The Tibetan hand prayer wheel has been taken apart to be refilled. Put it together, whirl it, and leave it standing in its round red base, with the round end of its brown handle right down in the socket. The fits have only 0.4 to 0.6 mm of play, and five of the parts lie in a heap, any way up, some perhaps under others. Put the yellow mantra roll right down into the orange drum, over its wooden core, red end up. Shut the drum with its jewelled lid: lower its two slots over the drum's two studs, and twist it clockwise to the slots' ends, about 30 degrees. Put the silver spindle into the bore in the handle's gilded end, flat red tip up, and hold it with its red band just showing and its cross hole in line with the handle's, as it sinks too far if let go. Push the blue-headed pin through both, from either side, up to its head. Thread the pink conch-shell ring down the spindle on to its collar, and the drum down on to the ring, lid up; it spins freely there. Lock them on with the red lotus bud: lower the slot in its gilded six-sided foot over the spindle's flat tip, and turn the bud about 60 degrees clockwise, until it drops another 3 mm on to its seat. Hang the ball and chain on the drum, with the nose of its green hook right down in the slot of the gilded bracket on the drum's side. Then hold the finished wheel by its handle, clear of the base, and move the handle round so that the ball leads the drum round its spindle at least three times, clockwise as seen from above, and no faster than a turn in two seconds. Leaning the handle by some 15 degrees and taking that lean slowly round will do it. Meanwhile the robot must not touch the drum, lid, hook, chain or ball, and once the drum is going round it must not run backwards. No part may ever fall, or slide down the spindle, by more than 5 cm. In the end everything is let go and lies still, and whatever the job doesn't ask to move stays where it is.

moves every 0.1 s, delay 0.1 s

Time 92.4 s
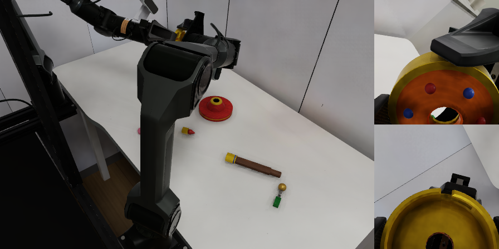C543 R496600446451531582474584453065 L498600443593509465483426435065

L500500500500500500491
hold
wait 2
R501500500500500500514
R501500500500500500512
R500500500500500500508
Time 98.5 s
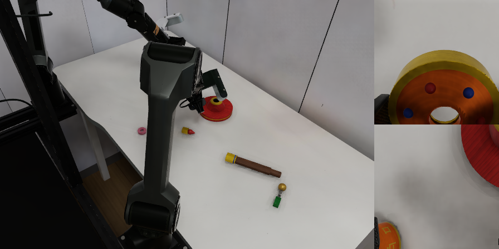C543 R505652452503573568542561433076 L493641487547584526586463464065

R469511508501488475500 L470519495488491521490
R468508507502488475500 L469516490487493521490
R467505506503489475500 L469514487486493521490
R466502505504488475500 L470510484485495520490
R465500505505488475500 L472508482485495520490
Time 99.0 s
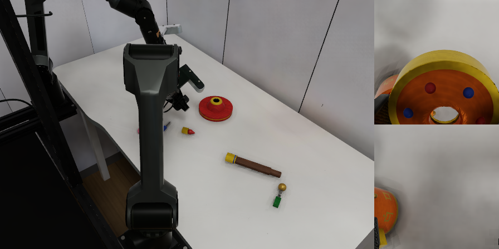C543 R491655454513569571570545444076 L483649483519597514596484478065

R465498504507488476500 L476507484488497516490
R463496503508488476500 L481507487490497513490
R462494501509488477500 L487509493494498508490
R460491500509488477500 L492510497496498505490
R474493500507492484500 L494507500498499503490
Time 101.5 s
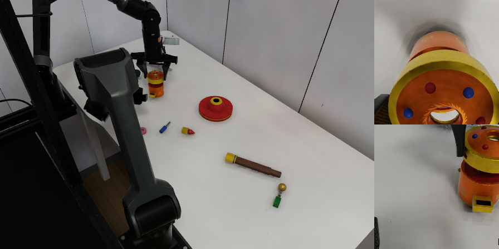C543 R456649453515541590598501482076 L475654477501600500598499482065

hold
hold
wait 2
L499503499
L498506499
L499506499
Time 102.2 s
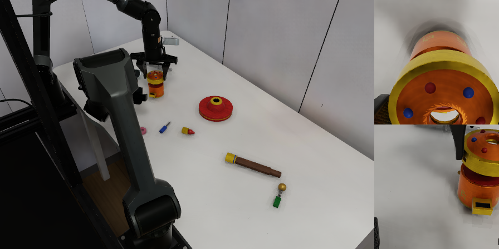C543 R456649453516540590598501483076 L475654477500600500598500483065

L500507499
L503508500
L503508501
L503508501
L503509501
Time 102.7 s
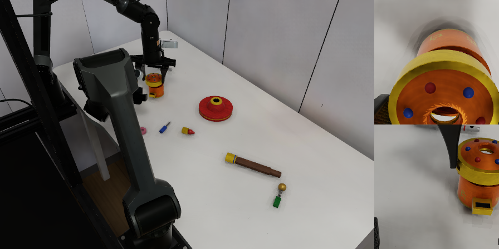C543 R456649453516540590598501483076 L474657477499600499598501483065

L503507501
L503505501
L503503501
L503502501
L503501501
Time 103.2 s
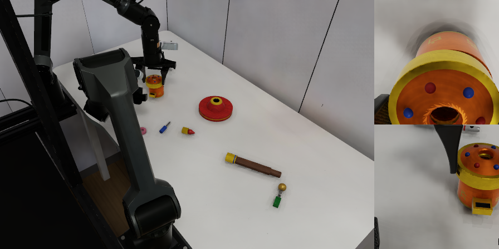C543 R456649453516540590598501483076 L474658477499600500598500483065

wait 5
L502499501
L502499501
L502498501
L501498501
hold
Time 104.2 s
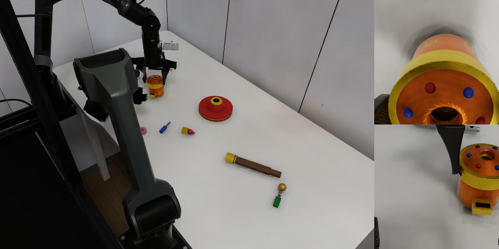C543 R456649453516540590598501483076 L474659477500600500599500483065

hold
hold
hold
hold
L501499500
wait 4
L500501500
L500503500
L500503500
L499504500
L499505500
L499506500
L499506500
L499507500
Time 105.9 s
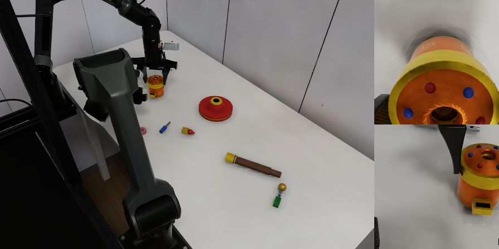C543 R456649453516540590598501483076 L475659477500600500599500483065

L499507499
L498508499
L498508499
L498508499
L498507499
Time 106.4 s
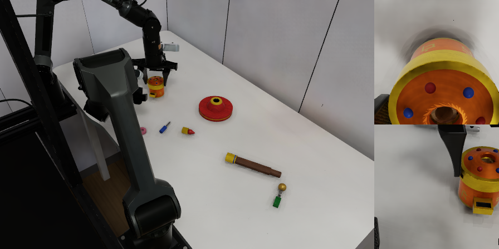C543 R456649453516540590598501483076 L475660477500600500599499483065

L498507499
L498507499
L498507499
L498506499
L497505499
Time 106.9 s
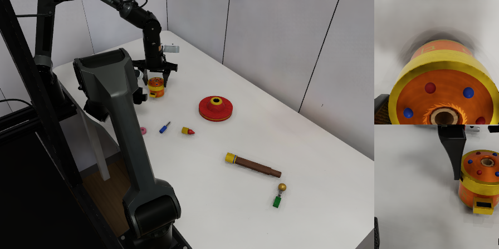C543 R456649453516540590598501483076 L475662477500600500599500483065

L497504499
L497504499
L498503499
L498502499
L498501499
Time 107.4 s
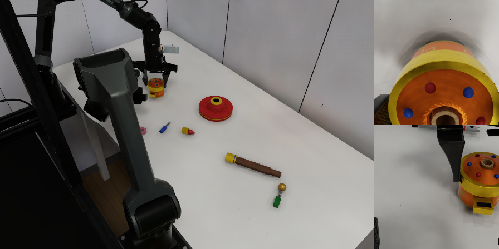C543 R456649453516540590598501483076 L475662477501600500599499483065

L498501500
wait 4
R511507507502503500494
R522514514503506499494
R521511514503506499488
R527509517505507499488
R530510520507508499488
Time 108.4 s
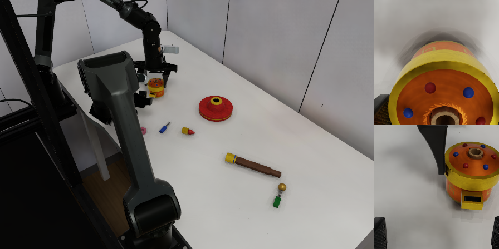C543 R461654455520540589598500478064 L475662477501600500599499483065

R523507516506506499488
R521508516505505499488
R518509517505504499488
R512505515505503499488
R509506514504502500493
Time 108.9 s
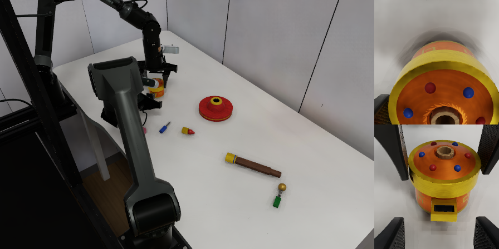C543 R469661461526537589596499472041 L475662477501600500599499483065

R507505514503502500500
R506504514503501500500
R506504513
R505503511
R504502510
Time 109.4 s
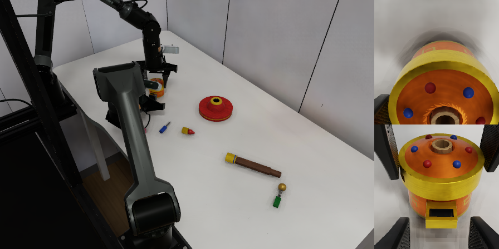C543 R471665465527535590596500471036 L475662477501600500599499483065

R503501508
R503501508
R503502509
R503502509
R502501506
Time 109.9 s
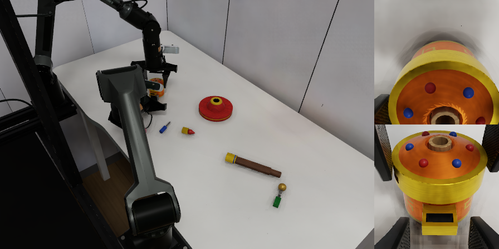C543 R472667467528535590596500471036 L475662477501600500599499483065

R502499504
R502498503
R501497503
R501497503501500500494
R501497503501501500494
R501498502501500500488
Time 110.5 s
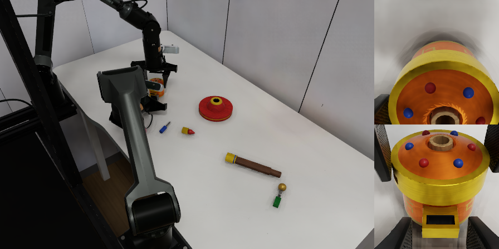C543 R472668468528534590596500471032 L475662477501600500599499483065

R501499501500500500488
R501500500500501500488
R500500500500500500488
R500500500500500500494
R501500500500501500494
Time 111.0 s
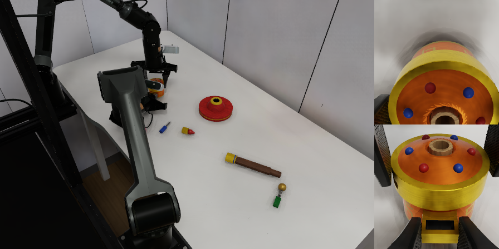C543 R472667469528534590596500471022 L475662477501600500599499483065

R500500500500500500494
R500500500500500500504
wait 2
L501500500500505500490
L501499500500510500490
L501499500500515500490
L501499500500518500490
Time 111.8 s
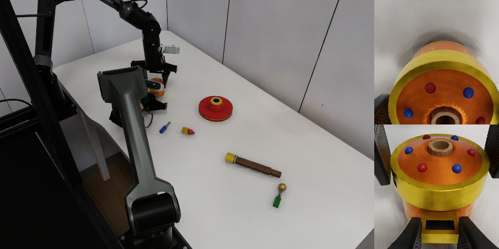C543 R472667469528534590596500471022 L475662477501600500597499477065

L501499500500520500490
L501499500500520499490
L501499500500520499490
L502499500501520500490
L501499500501520500490
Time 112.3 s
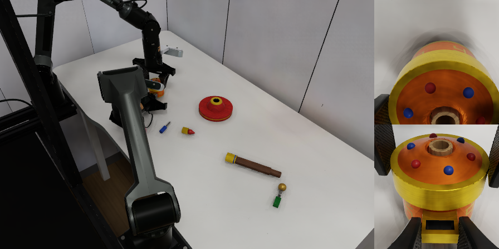C543 R472667469528534590596500471022 L475662477501600500588499453065

L501499500500520500490
L502499500500520500490
L502499500500518500490
L502499500500512500490
L502499500500508500490
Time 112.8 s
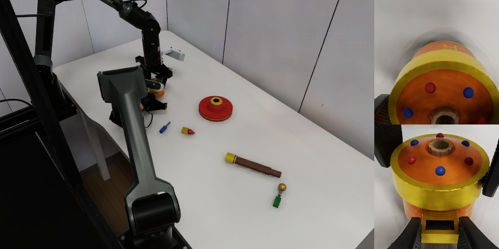C543 R472667469528534590596500471022 L475662477501600499576499435065

L502499500500507500490
L502500500500507500490
L502500500501507500490
L502499500501507500490
L502500501501506500490
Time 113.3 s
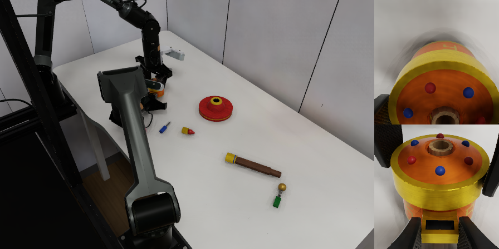C543 R472667469528534590596500471022 L475662477501600499575498434065

L501500501501505500490
L501500501501504500490
hold
hold
hold
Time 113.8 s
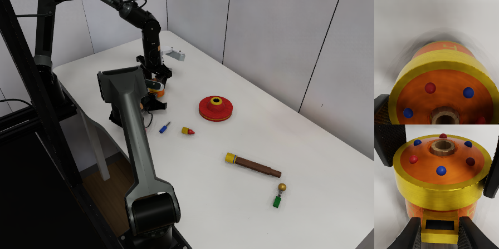C543 R472667469528534590596500471023 L475662477501600499573498431065

hold
R500500500500500500520 L500500500500500500520
R500500500500500500520 L500500500500500500520
R501501500500500500512 L501499500500496499513
L502496499499491498500
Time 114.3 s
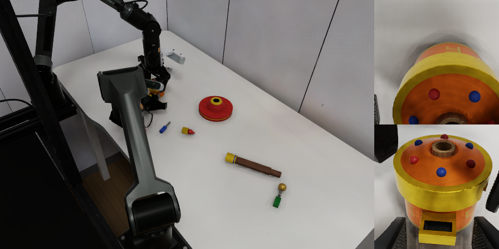C543 R472667469528534590596500471041 L474664478499600500566501424082

L503495498499491498500
L502496498499492498500
L502496499499494498500
L502497499499497499500
L501498499
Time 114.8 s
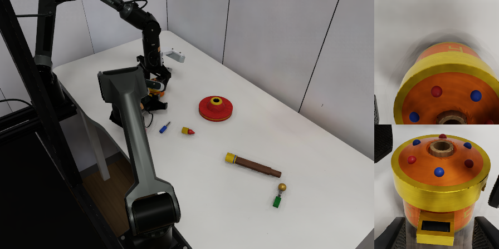C543 R472667469528534590596500471041 L475663478500600500570500429083

hold
hold
hold
R496495492 L500490500
R492491483499499500500 L500480500
R491487483497495499505 L499470502
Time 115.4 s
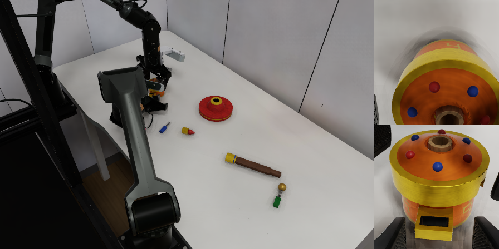C543 R472668467528535590596499471041 L475661478500600499571499430083

R490481488497492499505 L499464504500499500500
R491481497495488498500 L496461509500497500500
R491485503492484497500 L494460514500495500500
R494490504493488498500 L494472512500496501500
R497491502492486495500 L492474514500495501500
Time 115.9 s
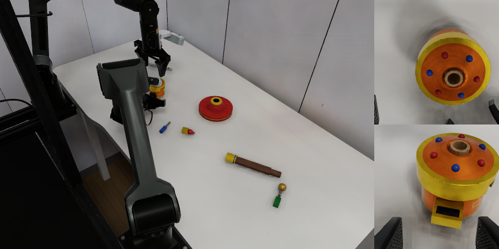C543 R469663464516541590599496484046 L474647480501600499573499432083

R498491500490484493500 L490472516500494501500
R499491497488481491500 L493478512500496500500
R503490495488481490500 L496487508
R507491491488482488500 L498496503
R510492489487482487500
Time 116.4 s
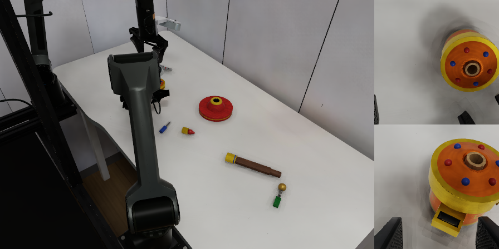C543 R470661464501553585599487507046 L472638485501600499577499436083

R514493485487483486500
R517494483487484485500
R522494480487485485500
R525494478487486484500
R529494475487487483500
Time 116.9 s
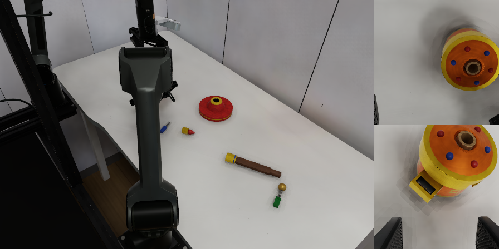C543 R477659458494568573591472532046 L471638485500600499577499436083

R532494474486488483500
R535493473486489483500
R536493472486490483500
R527493479490493487500
R527493479491494488500
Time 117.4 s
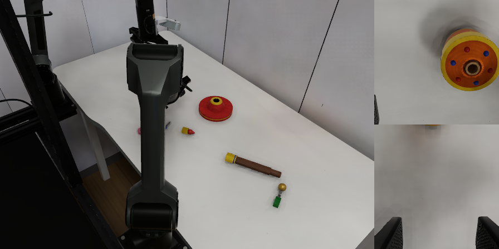C543 R491657449501581559577462552046 L471638485500600499577499436083

R530493477490495487500
R527493478491495488500
R531491476490496487500
R533490475490496487500
R531490475490496488500
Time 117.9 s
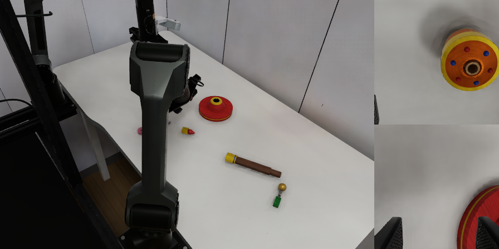C543 R502655441511587549566457561046 L471638485501600499577499436083

R533489474490497488500
R534488473489498487500
R533488473489498487500
R534489471488498487500
R534489469488499487500
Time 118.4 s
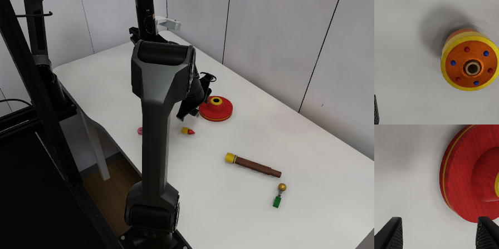C543 R516651431524590537556456570046 L471638485501600499577499436083

R531491471488499489500
R529498468486499489500
R527505466483499490500
R521506471486499492500
R520510469484499493500
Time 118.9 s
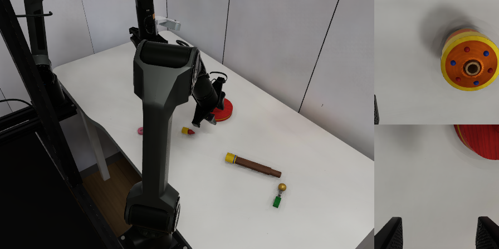C543 R528650421537590523548460578046 L471638485501600499577499436083

R520515465482500493500
R516514469483500494500
R517515465482500494500
R519514463480499493500
R516511468483499495500
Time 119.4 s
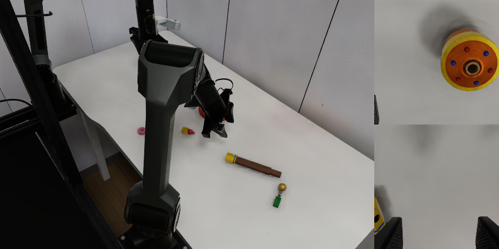C543 R535655410544590506545472585046 L471638485501600499577499436083

R516509469483500495500
R514506471485500495500
R513506472485500495500
R511505475487500496500
R509504478488500497500
